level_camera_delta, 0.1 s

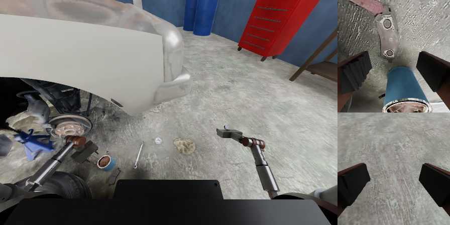R 453 782 503, -1 69 72, 100 2 0, 72. L -601 887 319, -1 100 1, 52 0 85, 67. Base. Head 0 48. Camera 969, 0 74 67, 100 -1 0

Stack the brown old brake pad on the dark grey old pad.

R500500500 L485495487500498500499 B500500500
